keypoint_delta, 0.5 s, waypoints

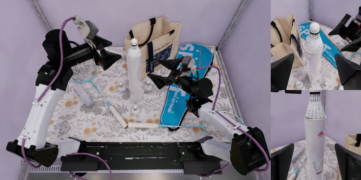R 77 590 462, -80 -38 46, 49 1 87, 83. L -91 484 471, 85 4 52, 52 -1 -86, 80. Camera 961, -1 86 51, 100 2 0

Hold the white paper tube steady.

done
